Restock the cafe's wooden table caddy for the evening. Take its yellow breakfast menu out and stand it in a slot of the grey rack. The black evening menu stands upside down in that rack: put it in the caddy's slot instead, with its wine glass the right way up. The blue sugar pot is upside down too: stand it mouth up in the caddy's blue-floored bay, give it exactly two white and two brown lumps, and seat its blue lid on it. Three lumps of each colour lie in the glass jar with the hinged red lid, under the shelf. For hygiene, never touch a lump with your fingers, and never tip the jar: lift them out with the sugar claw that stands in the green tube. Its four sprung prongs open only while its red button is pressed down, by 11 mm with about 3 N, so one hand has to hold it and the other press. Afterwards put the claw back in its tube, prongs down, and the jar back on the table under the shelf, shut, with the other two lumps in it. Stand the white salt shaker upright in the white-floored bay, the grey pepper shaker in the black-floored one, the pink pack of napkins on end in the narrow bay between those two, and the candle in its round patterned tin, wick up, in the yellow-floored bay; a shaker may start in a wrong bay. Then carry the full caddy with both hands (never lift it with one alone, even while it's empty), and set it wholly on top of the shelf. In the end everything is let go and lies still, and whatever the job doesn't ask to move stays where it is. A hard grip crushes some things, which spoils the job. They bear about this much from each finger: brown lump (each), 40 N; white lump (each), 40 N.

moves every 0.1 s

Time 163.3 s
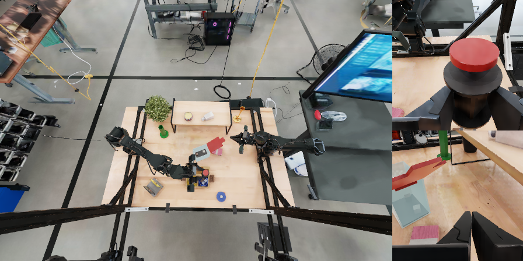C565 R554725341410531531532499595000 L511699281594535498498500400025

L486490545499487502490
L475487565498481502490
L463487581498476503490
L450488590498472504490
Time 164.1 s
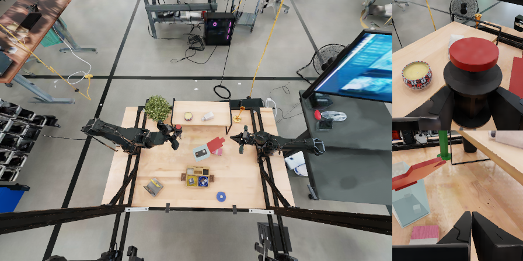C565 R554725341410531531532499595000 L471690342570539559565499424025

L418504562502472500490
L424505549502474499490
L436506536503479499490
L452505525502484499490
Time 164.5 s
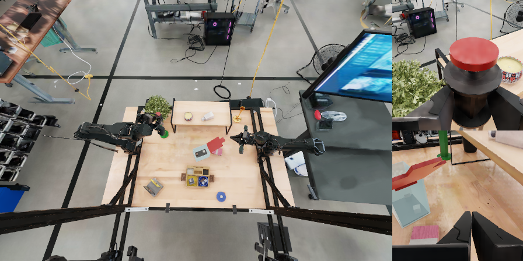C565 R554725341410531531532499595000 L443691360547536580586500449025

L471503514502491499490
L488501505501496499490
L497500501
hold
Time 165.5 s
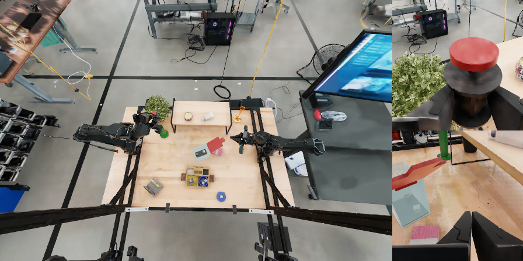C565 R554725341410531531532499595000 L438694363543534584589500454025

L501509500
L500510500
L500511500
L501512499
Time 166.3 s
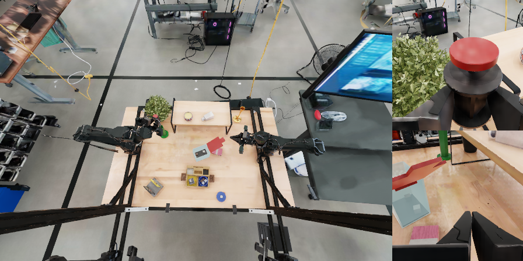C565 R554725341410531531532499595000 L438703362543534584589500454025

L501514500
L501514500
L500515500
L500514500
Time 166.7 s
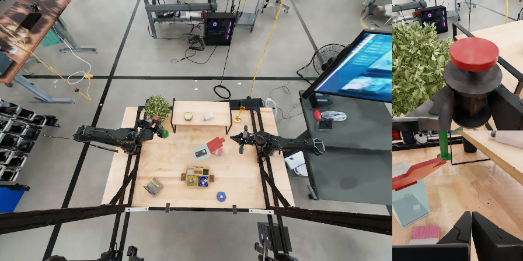C565 R554725341410531531532499595000 L438709362543534584589500454025

L500514500
L501514500
L501515500
L500514500
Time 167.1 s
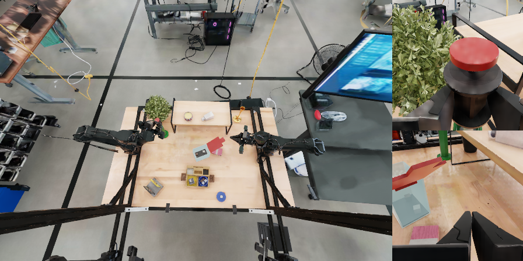C565 R554725341410531531532499595000 L438715363543534584589500454025

L500514500
L500515500
L501515500
L501514500
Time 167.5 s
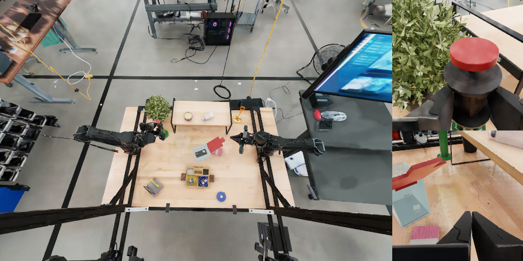C565 R554725341410531531532499595000 L438720363543534584589500454025

L500514500
L500513500
L500511500
L501506500499500500525
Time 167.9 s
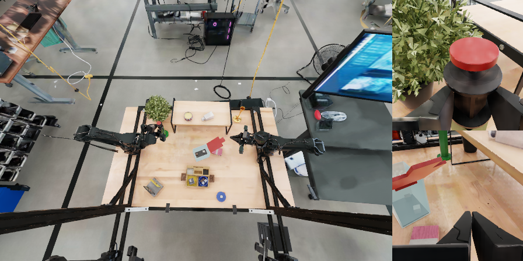C565 R554725341410531531532499595000 L438725363543534583589500454027

L500503500500500501525
L500500500500500500520
hold
hold
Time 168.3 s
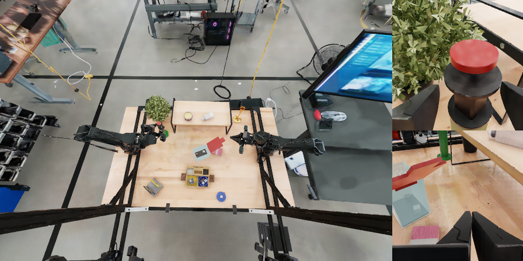C565 R554725341410531531532499595000 L438725363543534584589500454049

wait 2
L498498496
L496498492
L497497494
L498497495
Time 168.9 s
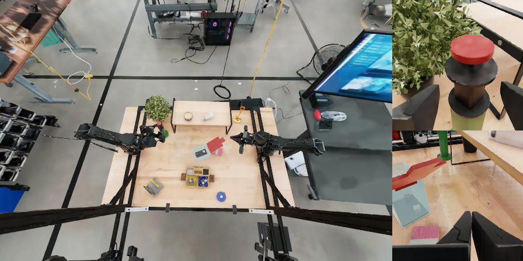C565 R554725341410531531532499595000 L437724360543534583589500454049

L497496495
L497497494
L497498494
L498498495
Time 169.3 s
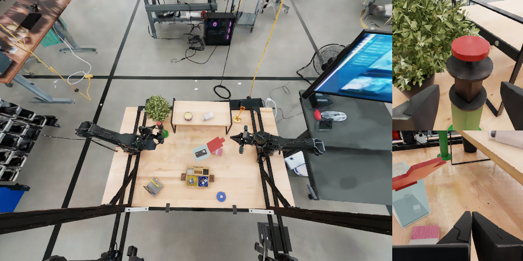C565 R554725341410531531532499595000 L436723358544534583589498454049

L498497495
L498498495
L498498497
L498498498
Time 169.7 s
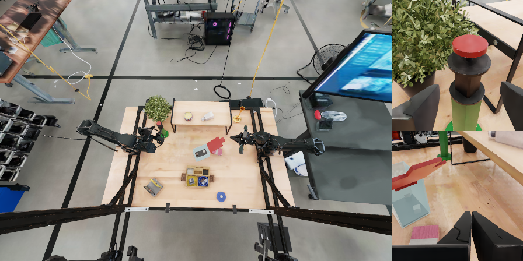C565 R554725341410531531532499595000 L435722357544534583589498454049

L499499497
L498498496
L498498496
L498498496
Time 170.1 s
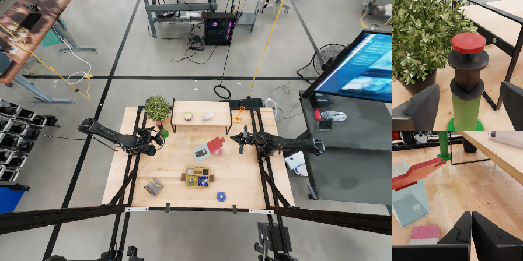C565 R554725341410531531532499595000 L434722355543534584589500454049

L498498496
L498498496
L498498496499500500500
L498499496
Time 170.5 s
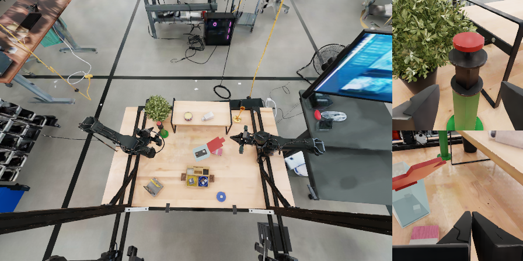C565 R554725341410531531532499595000 L433721353543534583589500454049

L499499498
hold
hold
hold
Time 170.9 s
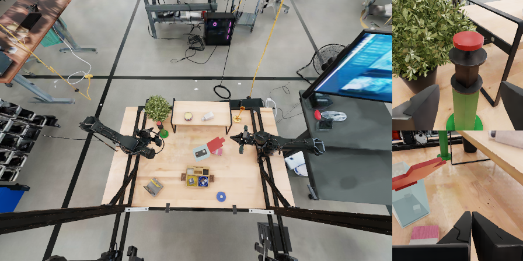C565 R554725341410531531532499595000 L433721353543535583589499454049

hold
R494498497499500501500
R488496494
R480495492
R476496491
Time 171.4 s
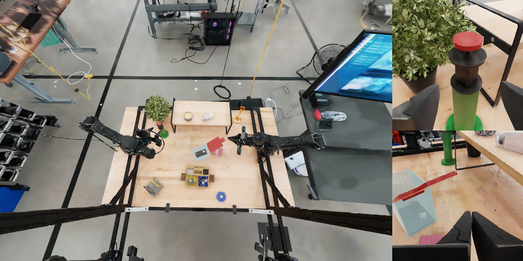C565 R548723338409529530532501595000 L433721353543535583589499454049

R475494490
R476492491
R477488491499500498500
R478484491499500497500
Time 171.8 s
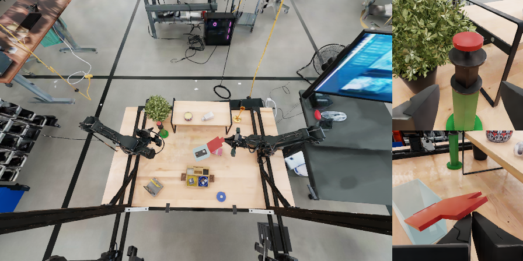C565 R539720334410531530532500595000 L433721353543535583589499454049

R477486491499500497500
R476489491499500497500
R477493491499500497500
R478496492499500497500
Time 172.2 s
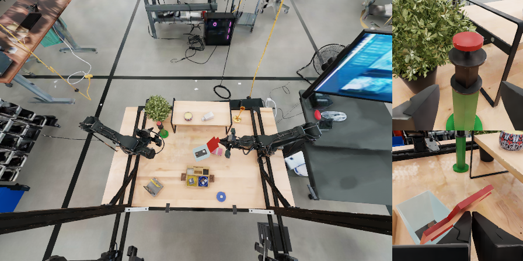C565 R530716331411536529532500595000 L433721353543535583589499454049

R481499493499500497500
R482500493
R483503493499500497500
R484503493
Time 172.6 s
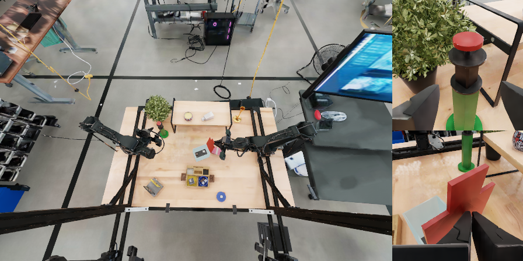C565 R523716328412539529532500595000 L433721353543535583589499454049

R484503493499500497500
R484504494499500497500
R484504494499500497500
R484505493499500497500
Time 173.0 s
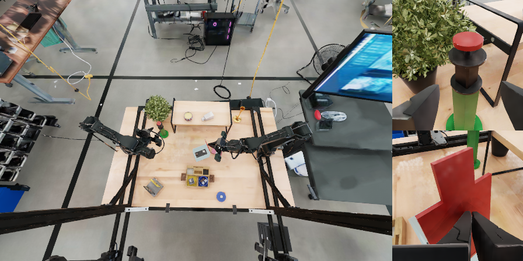C565 R517718326414542529532500595000 L433721353543535583589499454049

R484503493499500497500
R484502494499500497500
R485504495499500497500
R486507494499500497500
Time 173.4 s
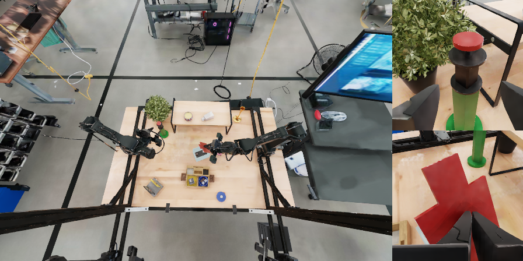C565 R510719323416547528532500595000 L433721353543535583589499454049

R488511495499500497500
R489513495499500497500
R491515497499500497500
R492516496499500496500
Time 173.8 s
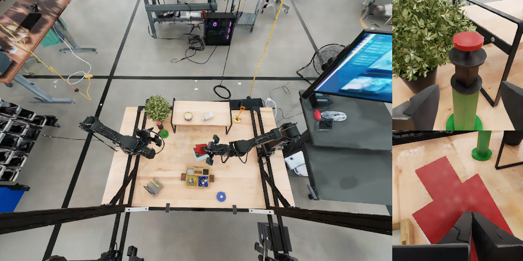C565 R506724321418551527532500595000 L433721353543535583589499454049

R493517498499500496500
R494516498499500497500
R496516498499500497500
R496514498
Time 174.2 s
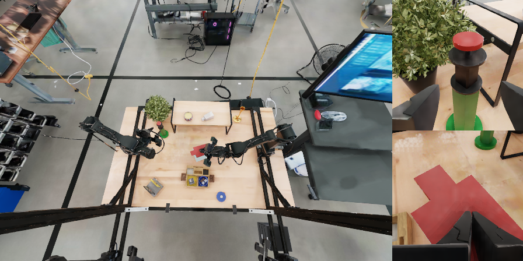C565 R504731320421555527532500595000 L433721353543535583589499454049

R496512498499500498500
R497510499
R499506500
R500502500
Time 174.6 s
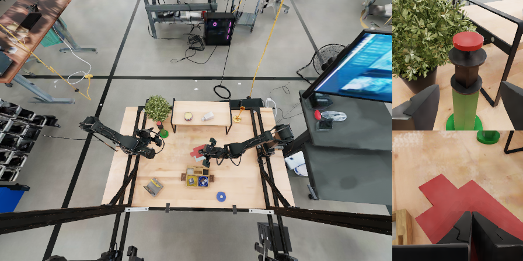C565 R503733320421556526532500595000 L433721353543535583589499454049

R500497500
R500492500
R503485500500500499540
R506483498500500499540
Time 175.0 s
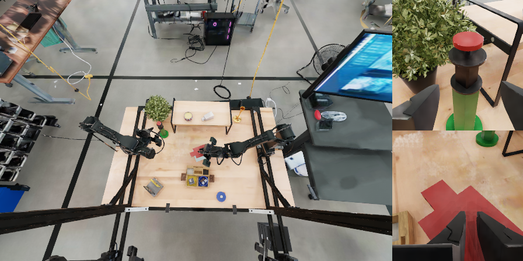C565 R503731320422556527532500595009 L433721353543535583589499454049

R507483497500500500540
R508485497500500500540
R505491500500500500538
R502498500500500500525
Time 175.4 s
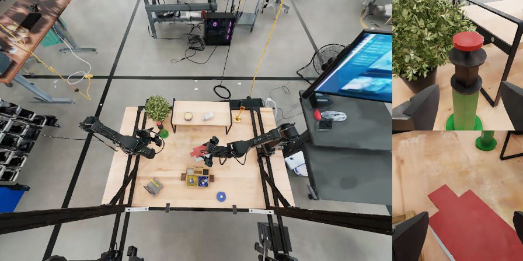C565 R506725319422557526532500595071 L433721353543535583589499454049

R500501500500500500509
hold
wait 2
L501500500
L503501498500501500500
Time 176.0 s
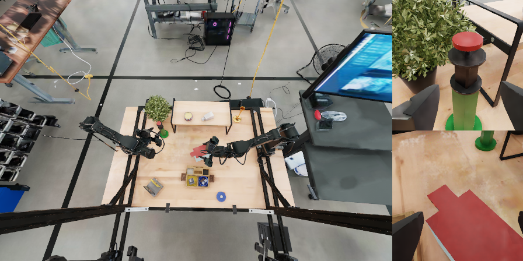C565 R506725319422556526532500595079 L433721353543535583589499454049

L506503497
L509504495499502501500
L512505494499503501500
L515506491498504501500
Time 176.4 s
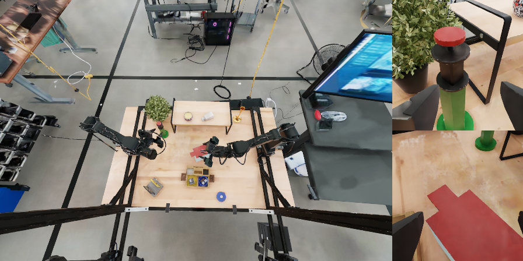C565 R506725319422556526532500595079 L437723351546536582587499451049

L518507490498504500500
L520508489498504500500
L522509487499505500500
L524509486499506500500
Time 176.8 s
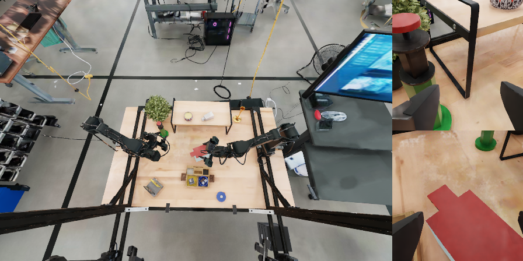C565 R506725319422556526532500595079 L445726346551538578584498446049

L525510485499507500500
L526510484498507500500
L526511484499507500500
L527511483499508499500
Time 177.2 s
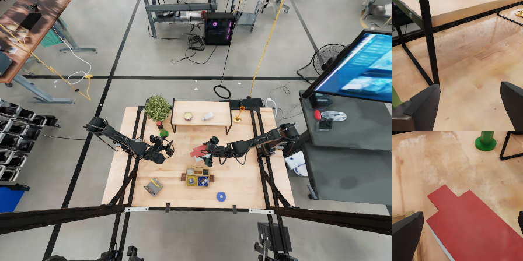C565 R506725319422556526532500595079 L454730341557539572579497439049

L528510482500509499500
L527510482500509499500
L527510482500509499500
L526509482501509498500
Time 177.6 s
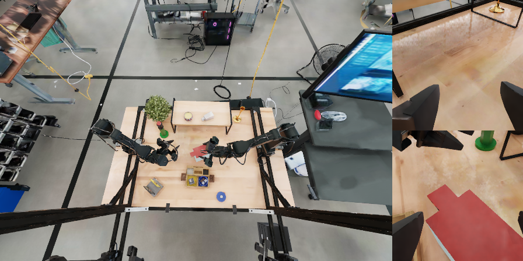C565 R506725319422556526532500595079 L466735333567538564570495429049

L525509481501510497500
L524508482502510497500
L522508483502509497500
L520506483503509497500
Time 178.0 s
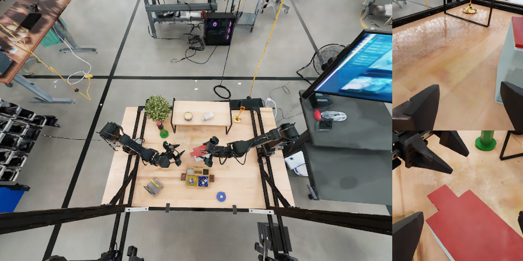C565 R506725319422556526532500595079 L474738327575534556561495421049

L518506484503509497500
L517504485503508496500
L515505486503508496500
L513503487504508496500
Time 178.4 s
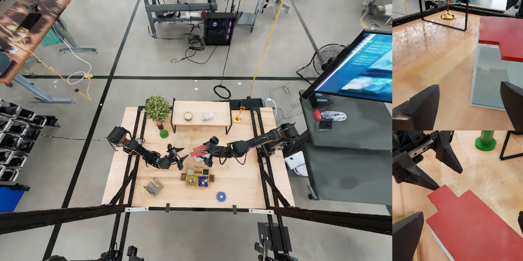C565 R506725319422556526532500595079 L482740320584527547550495414049

L512502488504507496500
L509502490504506496500
L508502491503506496500
L506501491503506496500
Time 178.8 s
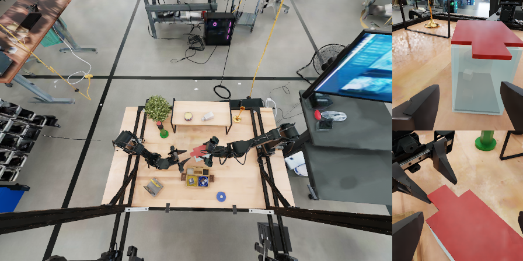C565 R506725319422556526532500595079 L485741316589521540542496409049

L505501493504505497500
L503500494503504497500
L503500495503503497500
L502500496502502497500
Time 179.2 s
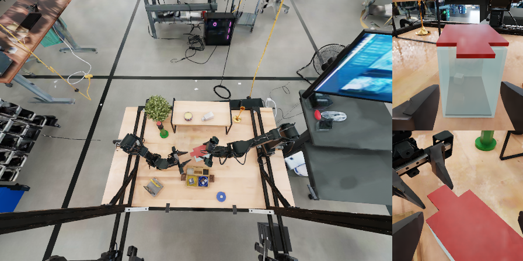C565 R506725319422556526532500595079 L487741314592515536537498407049

L501499497
hold
hold
hold
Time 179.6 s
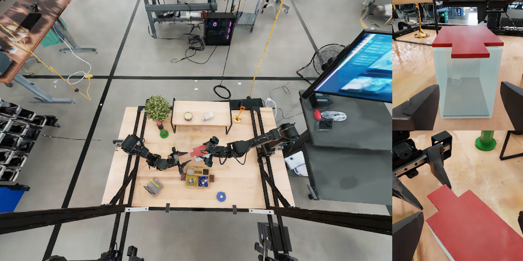C565 R506725319422556526532500595079 L487741313592514536536499407049

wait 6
R500501494500498499500
R501506478501491494500
R504511455502482489500
R511516435503474484500
